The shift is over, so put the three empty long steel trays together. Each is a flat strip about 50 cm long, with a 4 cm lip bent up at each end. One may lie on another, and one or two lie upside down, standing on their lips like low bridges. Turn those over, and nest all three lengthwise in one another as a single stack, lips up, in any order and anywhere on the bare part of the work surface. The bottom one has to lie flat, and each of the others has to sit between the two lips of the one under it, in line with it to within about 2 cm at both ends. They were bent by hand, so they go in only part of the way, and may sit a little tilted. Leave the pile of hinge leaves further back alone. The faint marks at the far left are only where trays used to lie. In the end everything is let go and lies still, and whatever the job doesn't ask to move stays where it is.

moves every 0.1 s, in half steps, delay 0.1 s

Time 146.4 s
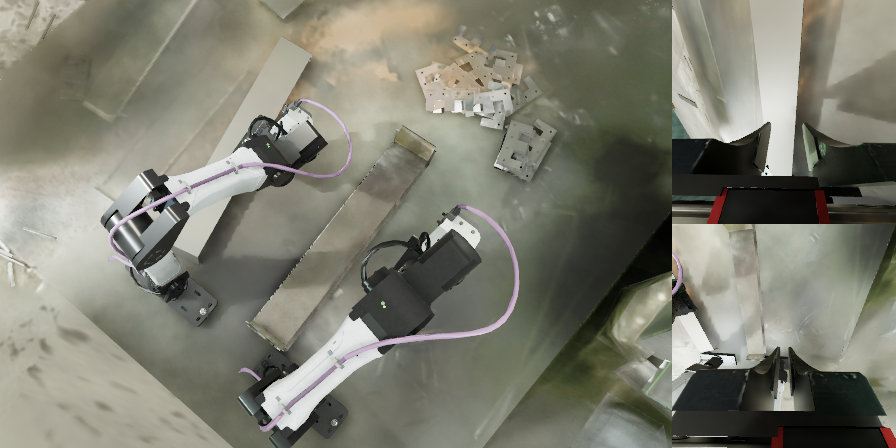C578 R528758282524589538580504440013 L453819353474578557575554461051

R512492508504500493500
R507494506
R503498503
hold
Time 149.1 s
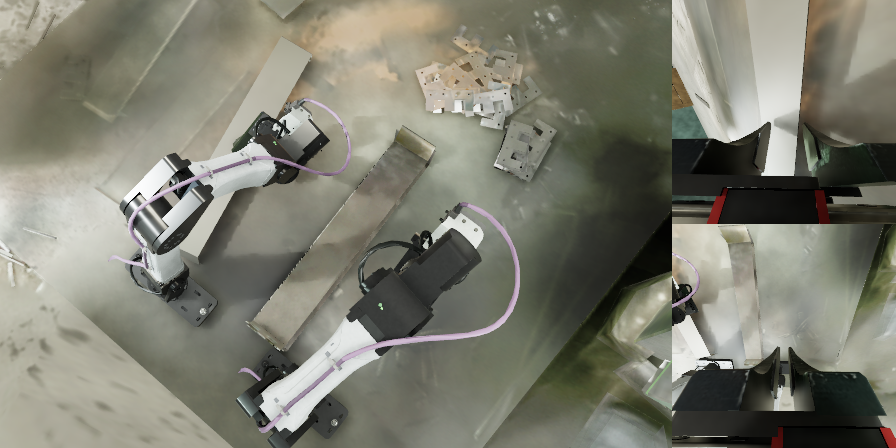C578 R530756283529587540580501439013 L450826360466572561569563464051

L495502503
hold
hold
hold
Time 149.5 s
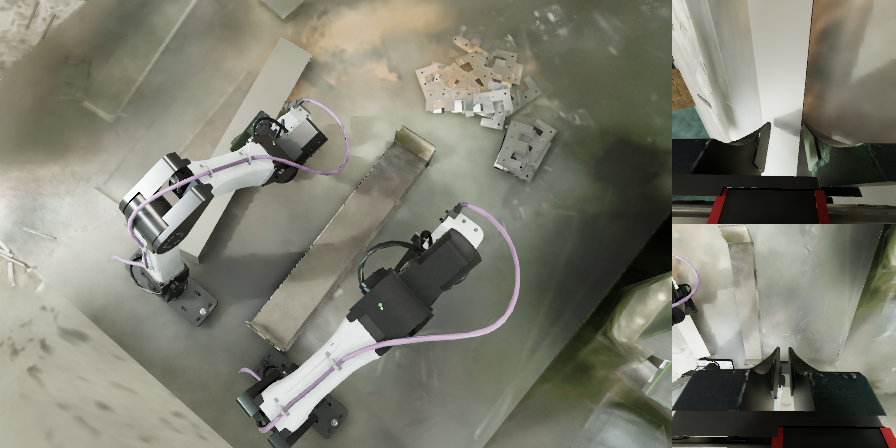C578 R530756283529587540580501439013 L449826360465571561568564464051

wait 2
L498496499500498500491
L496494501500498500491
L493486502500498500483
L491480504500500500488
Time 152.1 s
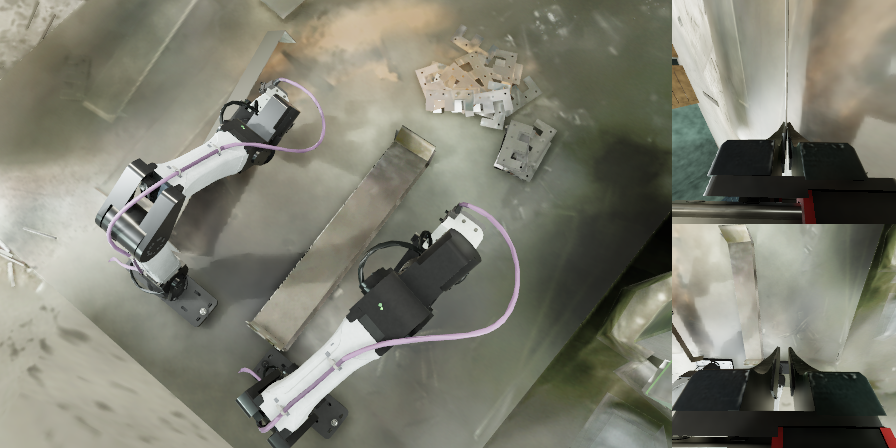C578 R530756283529587540580501439013 L438818367463571560568565466002

L566418533483510458498
L571414536483510456498
L577416542486510454498
L579420543484508452498
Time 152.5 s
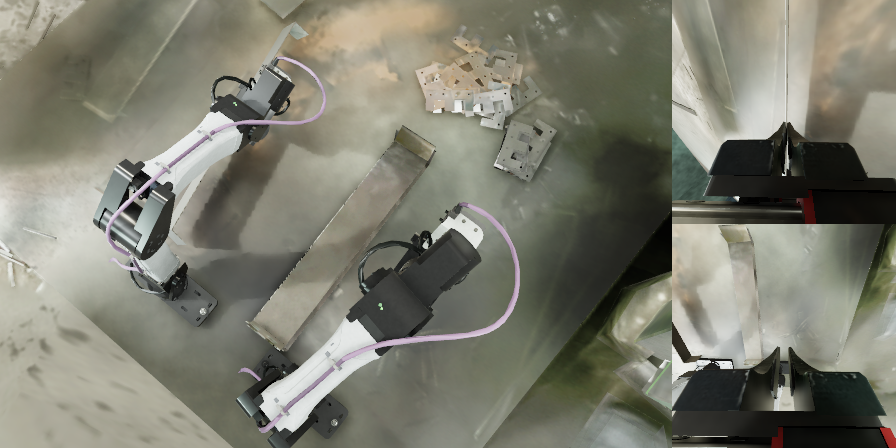C578 R530756283529587540580501439013 L446812369480585549579544457002

L581428537482508451498
L583428531482508451498
L589428525483508450498
L595426523482506445498
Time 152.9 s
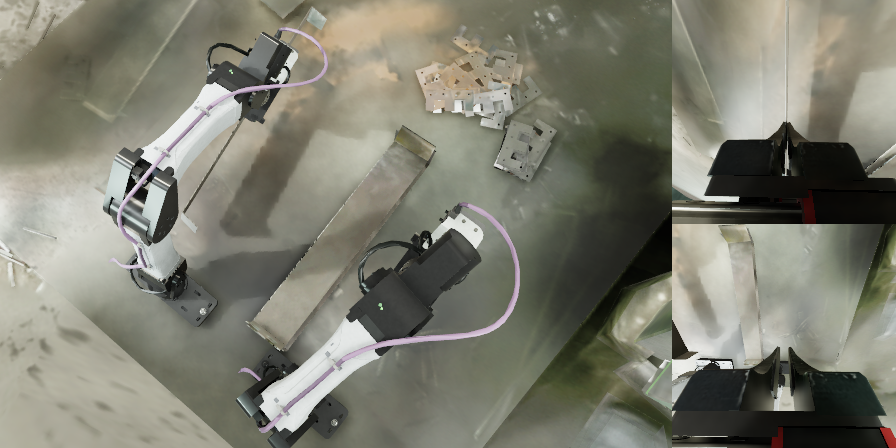C578 R530756283529587540580501439013 L454807374496592539584524452002

L603424516481506441498
L606424513480504438498
L607424505480502436498
L609424497479502436498
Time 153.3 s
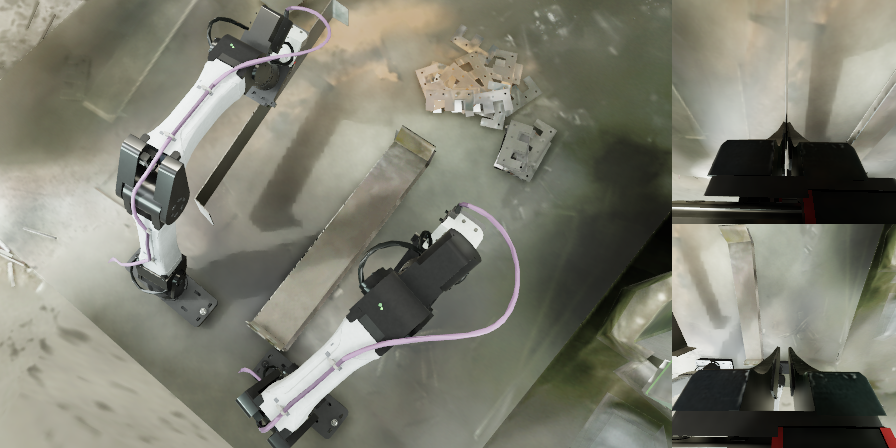C578 R530756283529587540580501439013 L464804377515595527585502448002

L613422488477502435498
L619420483475502433498
L621418476474502430498
L621414467474504430498
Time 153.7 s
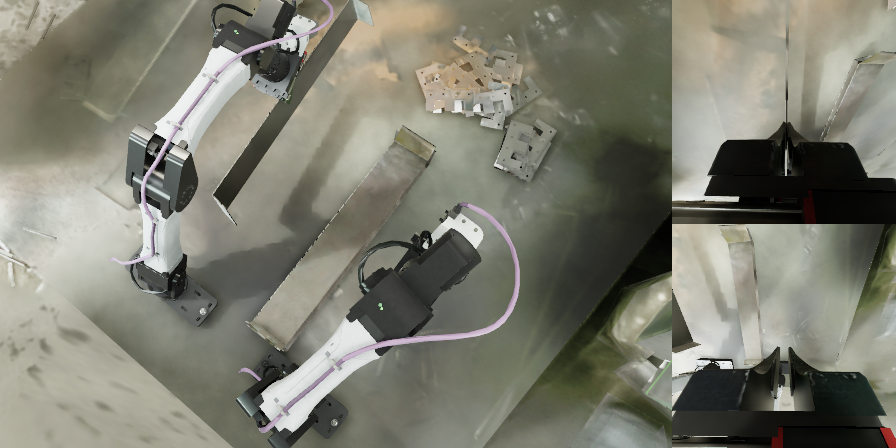C578 R530756283529587540580501439013 L476802377535593514583476450002

L624410458472504428498
L630404451472504424498
L612406465482504433498
L613410453482506433498
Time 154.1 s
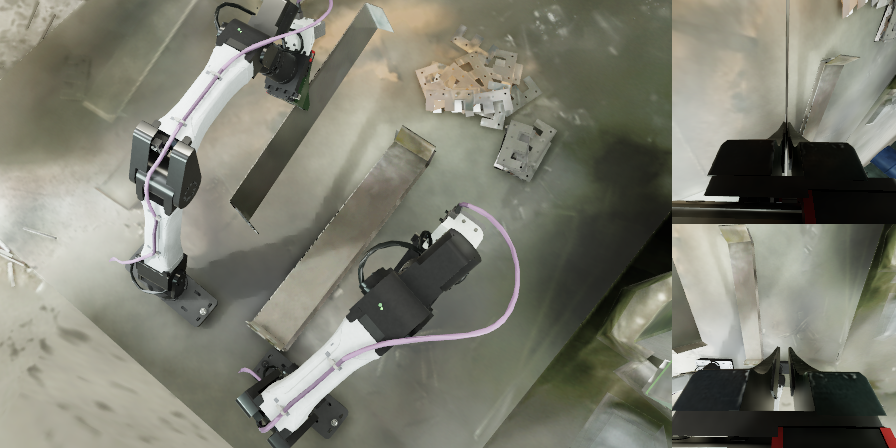C578 R530756283529587540580501439013 L485800372552586503578454457002

L616410435478508431498
L602408439482508437498
L586392453489510443498
L572376474500510448498
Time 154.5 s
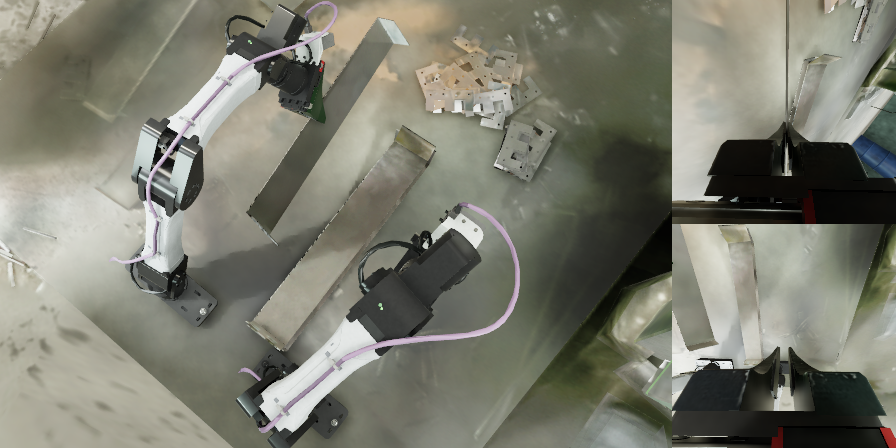C578 R530756283529587540580501439013 L491805367560580495574443464002

L562370486506508450498
L561374484505508452498
L571370453495508443498
L565376452495510445498
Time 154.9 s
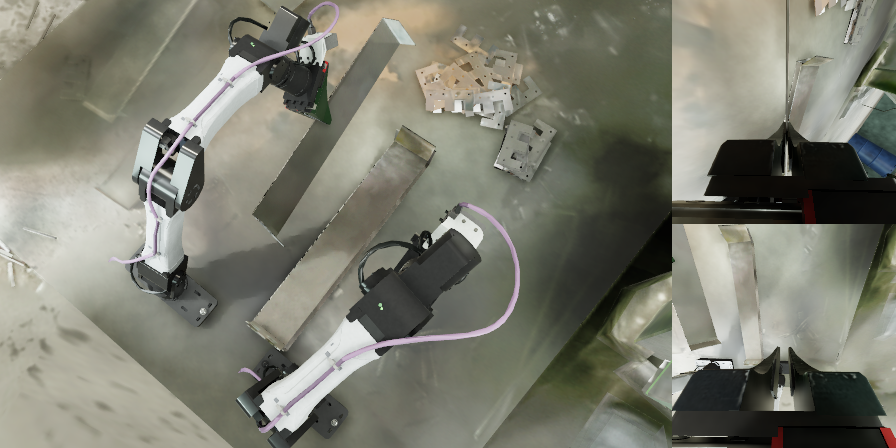C578 R530756283529587540580501439013 L495803367564576495571438466002

L573382425488514440498
L570390428488514445498
L566396413485514442498
L563392399482516439498
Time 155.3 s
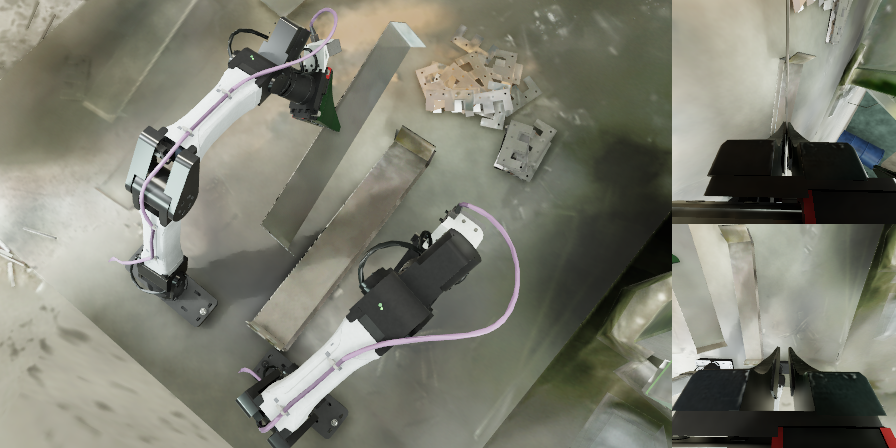C578 R530756283529587540580501439013 L499801360572569493565430470002

L556390420489514443498
L557382422490516439498
L552384417493516438498
L542390402491516437498
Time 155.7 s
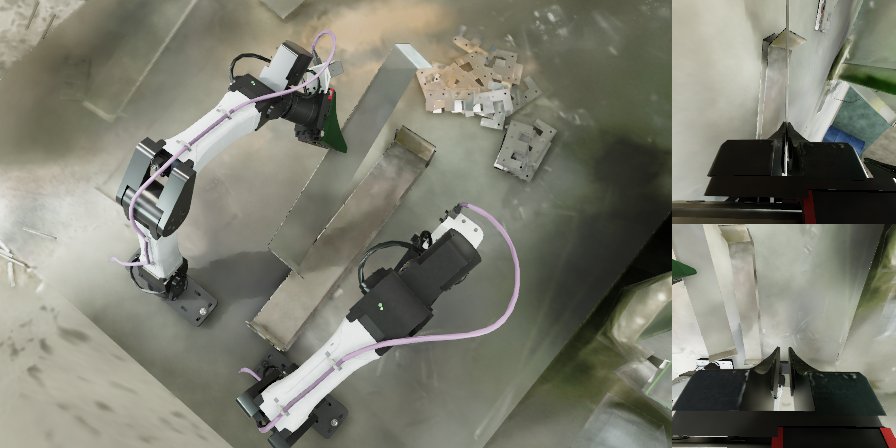C578 R530756283529587540580501439013 L502802351577563489560423477002

L536392394490520439498
L528396394490522441498
L520400400493522442498
L512406404497520443498
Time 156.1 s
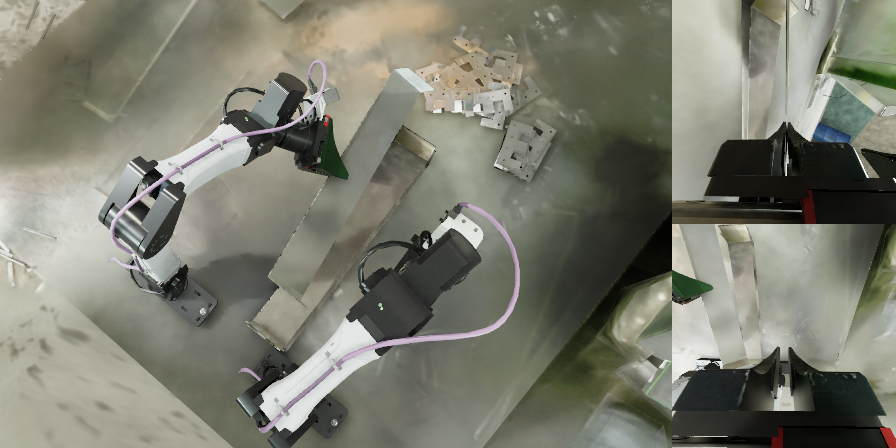C578 R530756283529587540580501439013 L502803336584553486551415485002

L515402425500520448498
L514404433504522449498
L514406444505522452498
L509412444507522454498
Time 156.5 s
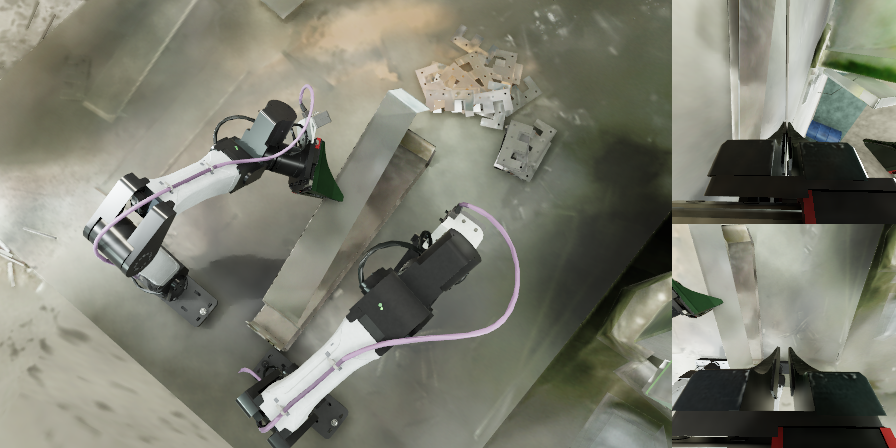C578 R530756283529587540580501439013 L500804327587548485546412489002

L509414444506524456498
L512414449506524458498
L514412456507524458498
L515412461507524460498
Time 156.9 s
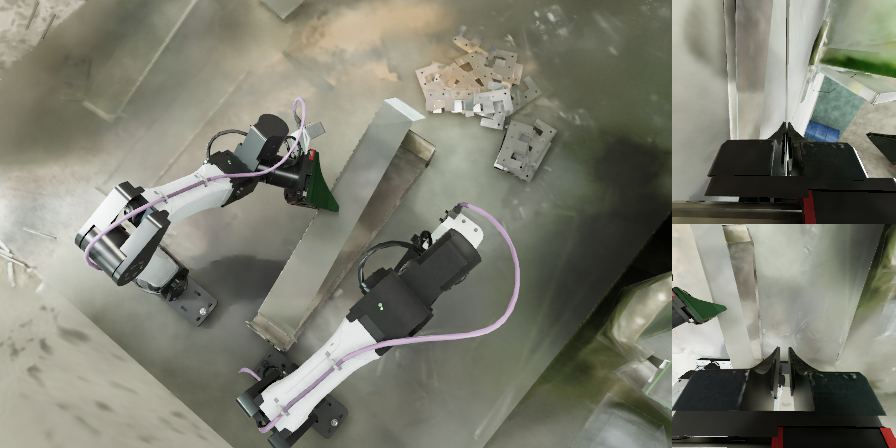C578 R530756283529587540580501439013 L498805322589544486543410490002

L515412463509524461498
L511416460509524461498
L510418457507524460498
L511420460506524462498
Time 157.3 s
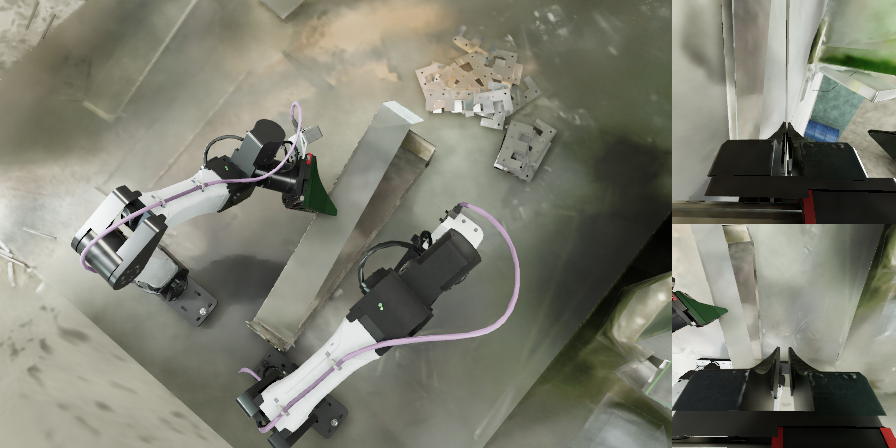C578 R530756283529587540580501439013 L497805320589543486542410490002

L514416464506524462498
L519414470508524463498
L518412472508524463498
L520412472508524463498
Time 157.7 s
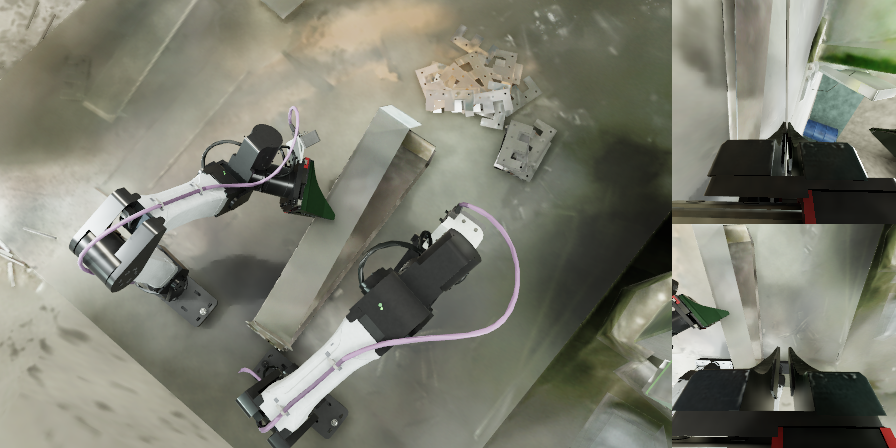C578 R530756283529587540580501439013 L496806318590542486541409491002

L518412472508524463498
L518414472508524463498
L516420473510524465498
L512436479508522471498
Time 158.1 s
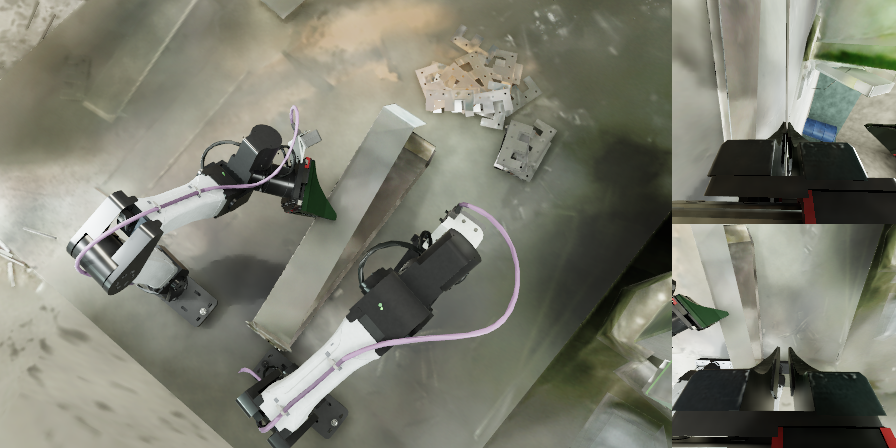C578 R530756283529587540580501439013 L497802317591538484536407489002

L508454486506516479498
L506468493504512485498
L507478498503508490498
L506484502504504495498
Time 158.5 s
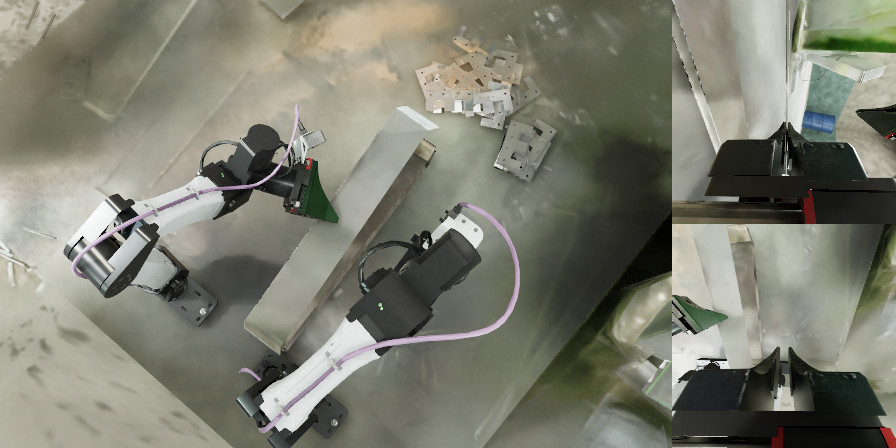C578 R530756283529587540580501439013 L498797315593530478527405485002

L505490505
L504494507
L504498507
L503502505
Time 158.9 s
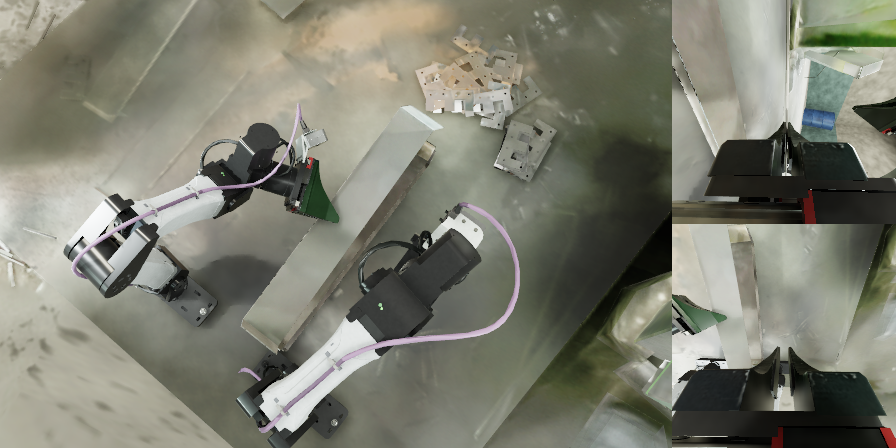C578 R530756283529587540580501439013 L498795314593527477524404484002

L501504504
L499506502
L499506502
L499506502
L499506502
L499514502
L500520500
L501540498501502502498
L501560496
L502580494502504501498
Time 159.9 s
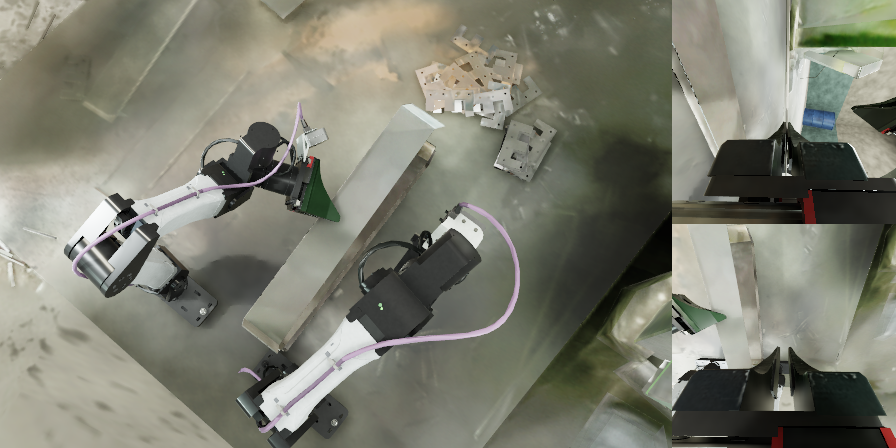C578 R530756283529587540580501439013 L499794315593527477524404484002

L499590489502506501498
L494572486
L492562485
L492554485504506495498
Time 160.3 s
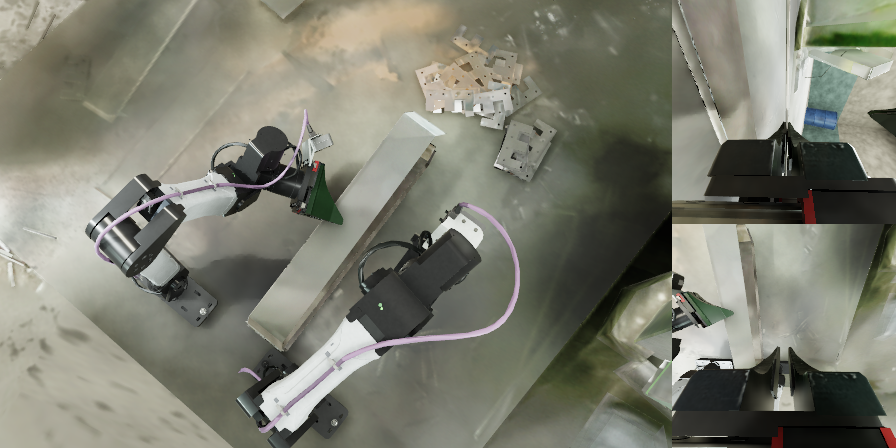C578 R530756283529587540580501439013 L500805315593529476525405483002

L492550485504504495498
L488554482
L485550479
L485546479
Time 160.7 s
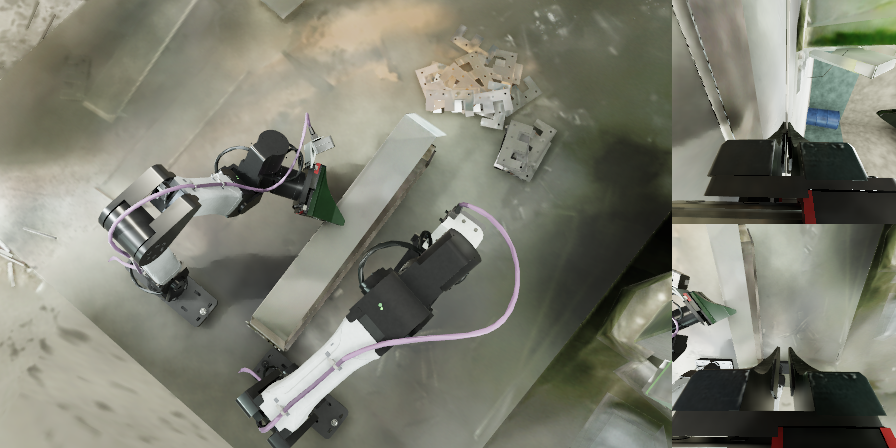C578 R530756283529587540580501439013 L501809316593527476523405481002

L485544479
L483542479497504503498
L483542479495504503498
L481542478495504503498
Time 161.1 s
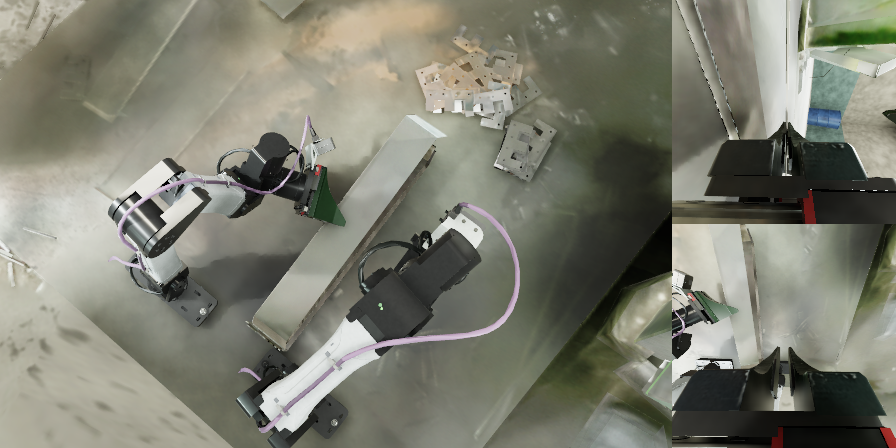C578 R530756283529587540580501439013 L502812316593526476522404480002

L481542478495504503498
L480538476495504503498
L480534476495504503498
L478530475495504503498
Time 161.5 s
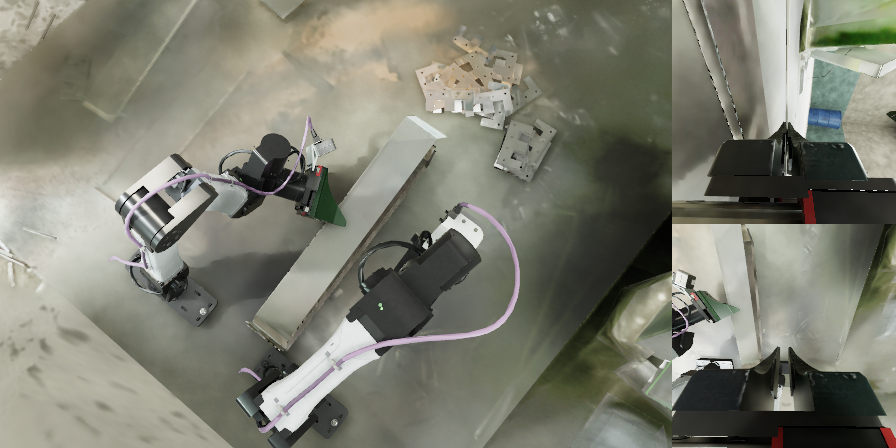C578 R530756283529587540580501439013 L502814317593526476522405480002

L478530475495504505498
L478530475495504505498
L478530475495504505498
L481526478495504505498
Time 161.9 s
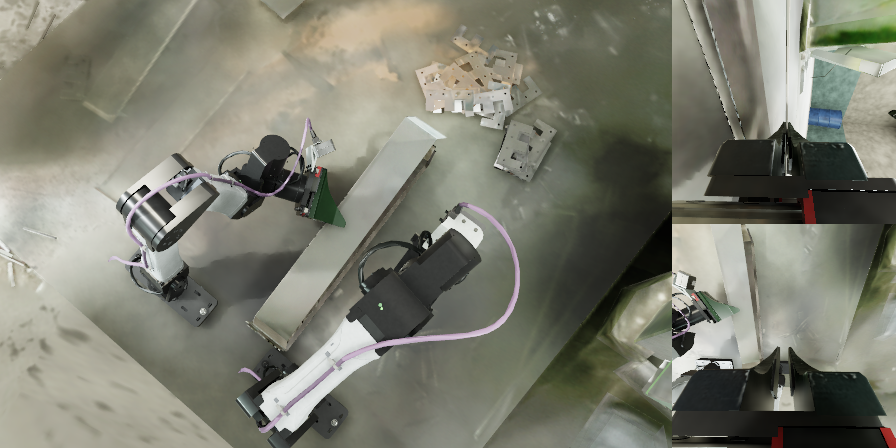C578 R530756283529587540580501440013 L501816316593526476522405479002

L488516484495504503498
L496504493
hold
hold
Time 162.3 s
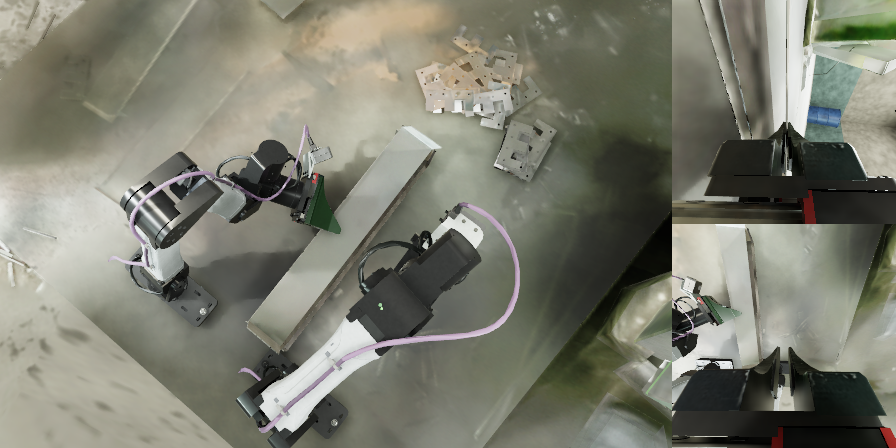C578 R530756283529587540580501440013 L499818314593527474523404482002

hold
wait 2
L498506499
L498510499
L500514500
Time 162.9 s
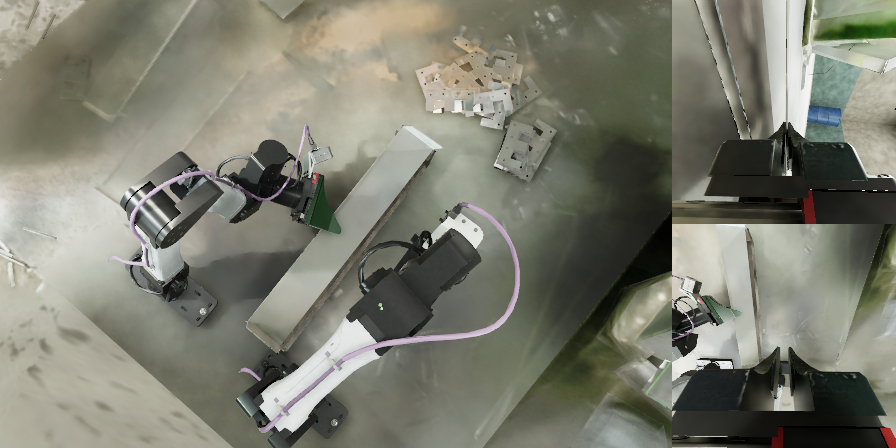C578 R530756283529587540580501440013 L499818314593527474522404481002

L500516500
L500514500
L498516499
L498522499
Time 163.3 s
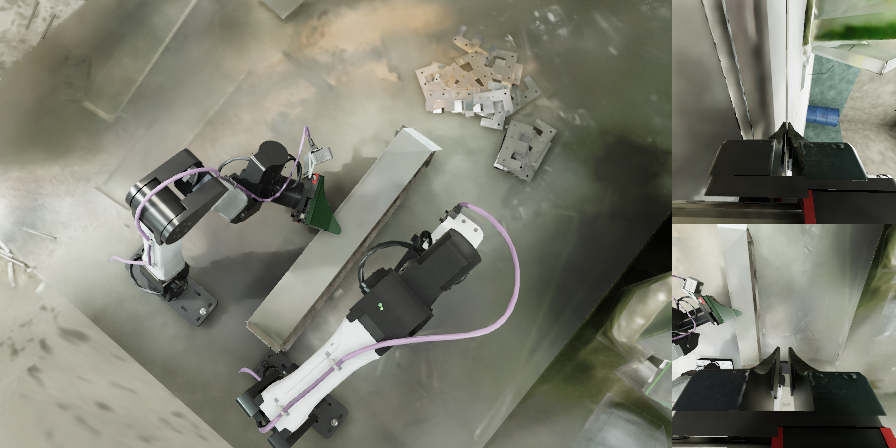C578 R530756283529587540580501440013 L499819314593526473522404483002

L500522500
L500524500
L500526500505498504498
L500526500505498505514
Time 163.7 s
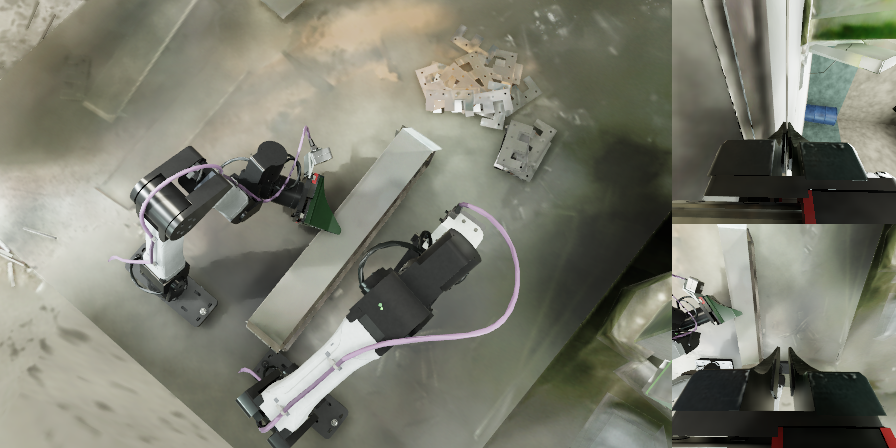C578 R530756283529587540580501439013 L499820314593524472520403484002

L500526500507498506510
L500526500504496507507
L498530501501494511500
L498530501499494512500
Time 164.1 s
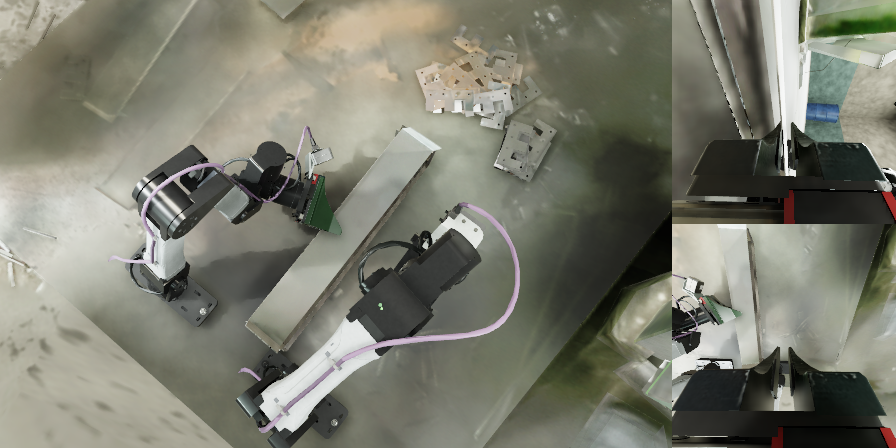C578 R530756283529587540580501440013 L500819313593522471517403481013

L498530501499494512500
L498528501499494512500
L498526501497492512500
L498522501497494512500
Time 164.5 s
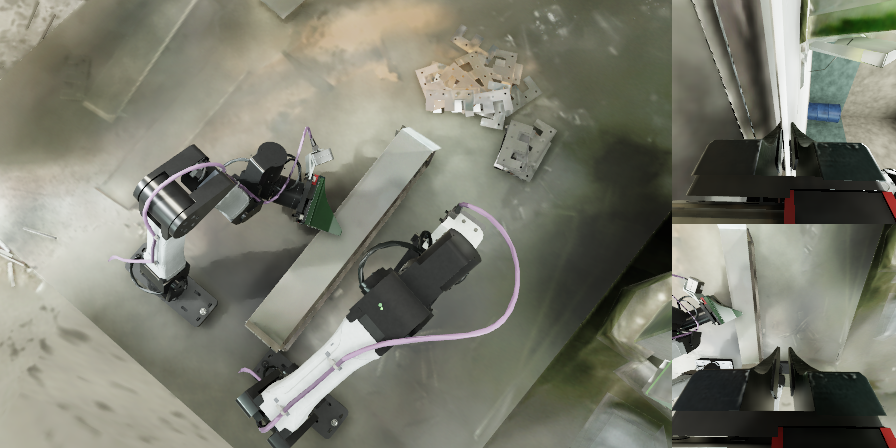C578 R530756283529587540580501440013 L500820313593523472517404479012

L498518501495494509500
L498514501496496507500
L498508501496496505500
L498504501
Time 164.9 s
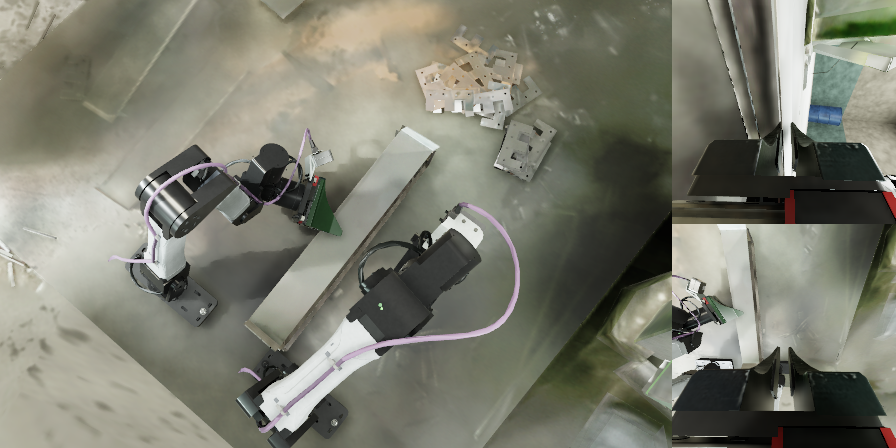C578 R530756283529587540580501440013 L500822313593526473521404480012

hold
hold
hold
L498496499
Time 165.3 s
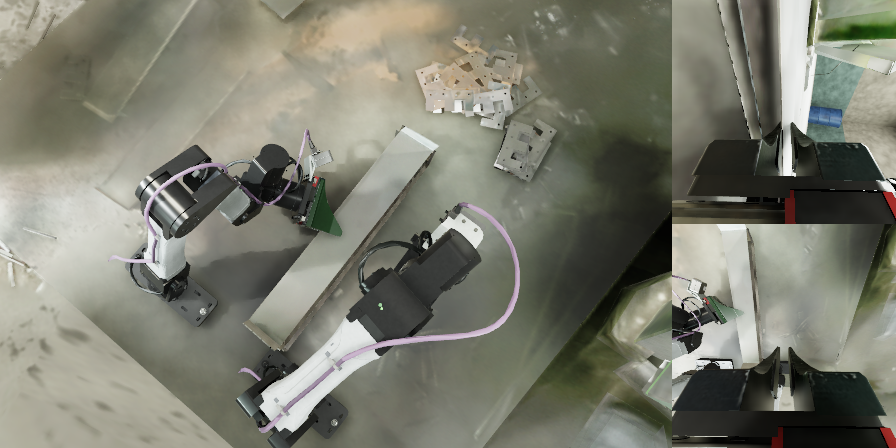C578 R530756283529587540580501440013 L500823313593527474523405481012

L498496499
L498496499
L498496499
L498494499
L498496499
L499496498
L499496498
L499496498
L501496498
L501496498
L501496498
L501496498
L501496498
L501496498
L495494503
L492494506501498498500
L483492510501494498500
L476490520501490498500
L469484535503482497500
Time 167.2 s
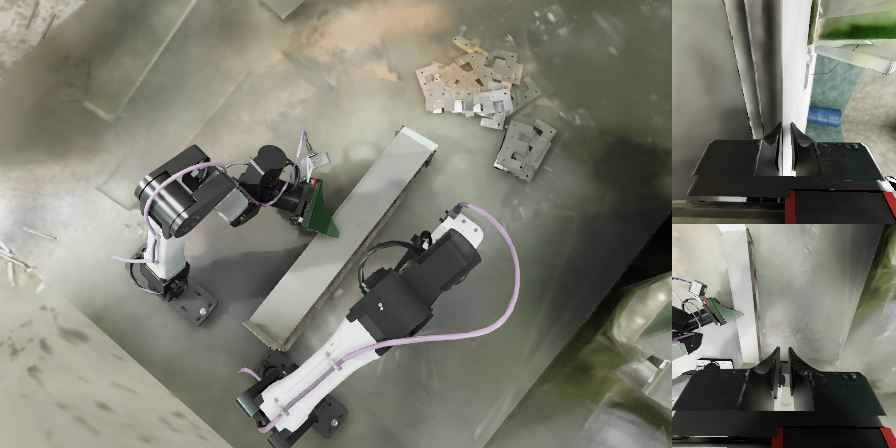C578 R530756283529587540580501440013 L498824313592528474524404483012

L469480545507478498500
L467470551509474496500
L466462555514472494500
L472452571521470493538
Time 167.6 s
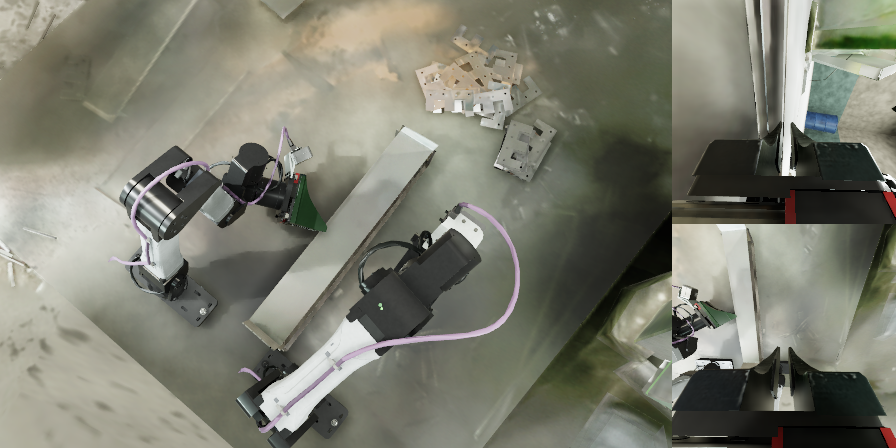C578 R530756283529587540580501440013 L491821316595527482524404485012

L480444586526468495538
L496458596528472506522
L507480602522472517500
L515496602519474522500
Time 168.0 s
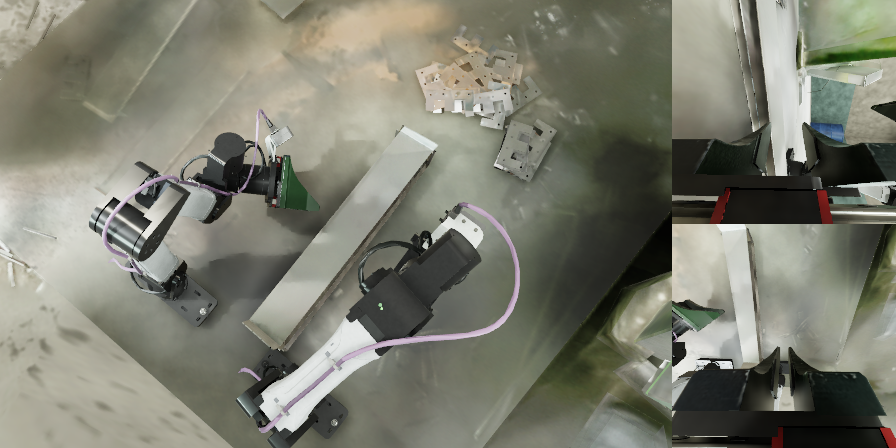C578 R530756283529587540580501440013 L488811326598521494519405476050

L513502608521472529500
L509502608522470533500
L505498609524470534500
L499502591520474531500
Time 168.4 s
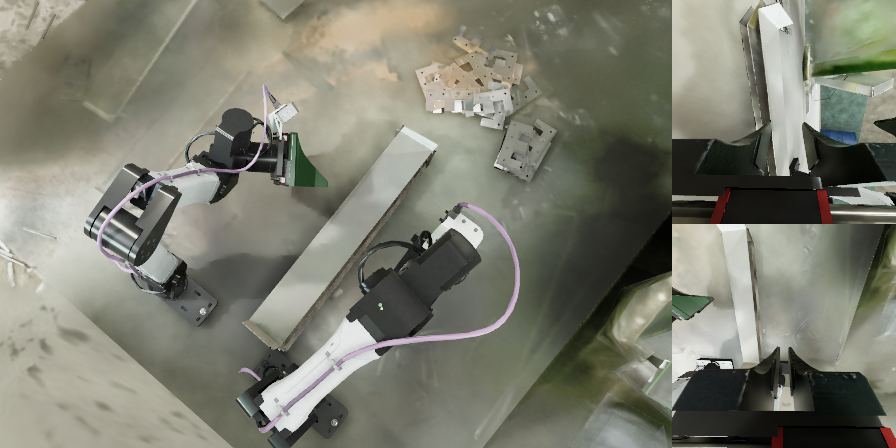C578 R530756283529587540580501440013 L492807338596527502526409468050

L492500589519474535500
L488490596522472539500
L487484592523474538500
L484484581524476534500
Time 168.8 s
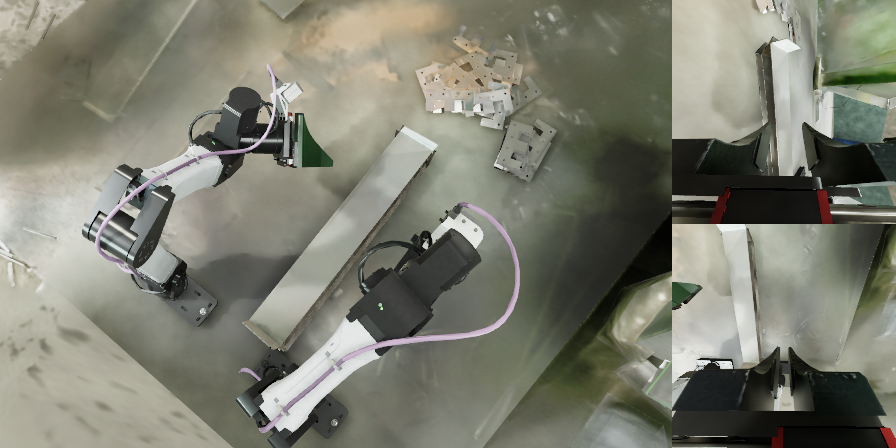C578 R530756283529587540580501440013 L493804348593536510537415463050

L479502554515480529500
L477512539508482523500
L480510536507484519500
L483504537510486515500
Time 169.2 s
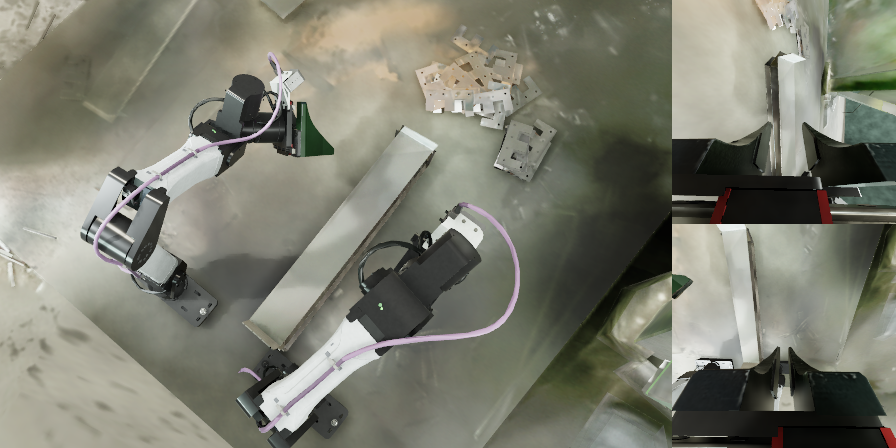C578 R530756283529587540580501440013 L493803352590542514544419461050

L485500537511486513500
L488498536511486513500
L489496532509488511500
L492500523508490508500
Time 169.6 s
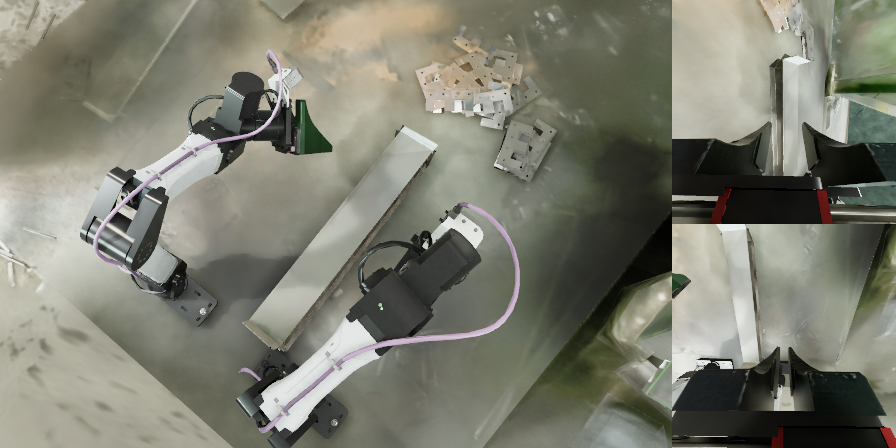C578 R530756283529587540580501440013 L492803353588544516547421461050

L494502515505492505500
L496504507501496502500
L499500504
hold
